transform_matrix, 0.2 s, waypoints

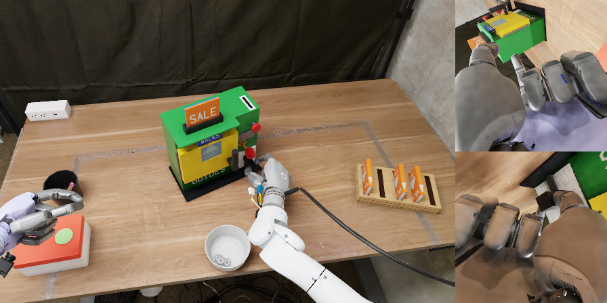R 625 -89 60, 66 34 -67, -46 89 -1, 14, tips -59 -149 228, -57 -174 229, -30 -142 132, -9 -145 129, 10 -152 121. L 445 328 268, 8 -95 -31, 78 26 -57, 24, tips -55 155 215, -53 189 216, -24 157 120, -4 160 116, 15 165 107. Camera 35 94 876, 62 -11 -77, -18 -98 0
right matrix: -0.593 -0.462 0.659 0.625 -0.315 0.887 0.338 -0.089 -0.741 -0.008 -0.672 0.060; gripper: 0.014; thumb: -0.059 -0.149 0.228; index: -0.057 -0.174 0.229; middle: -0.030 -0.142 0.132; ring: -0.009 -0.145 0.129; little: 0.010 -0.152 0.121
left matrix: -0.617 0.782 0.085 0.445 0.197 0.258 -0.946 0.328 -0.762 -0.567 -0.314 0.268; gripper: 0.024; thumb: -0.055 0.155 0.215; index: -0.053 0.189 0.216; middle: -0.024 0.157 0.120; ring: -0.004 0.160 0.116; little: 0.015 0.165 0.107

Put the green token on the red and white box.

right matrix: -0.588 -0.467 0.660 0.626 -0.316 0.884 0.344 -0.088 -0.744 -0.006 -0.668 0.062; gripper: 0.033; thumb: -0.064 -0.141 0.230; index: -0.059 -0.179 0.231
left matrix: -0.619 0.781 0.084 0.446 0.197 0.258 -0.946 0.329 -0.760 -0.569 -0.314 0.268; gripper: 0.027; thumb: -0.054 0.156 0.214; index: -0.053 0.188 0.216; little: 0.015 0.166 0.107
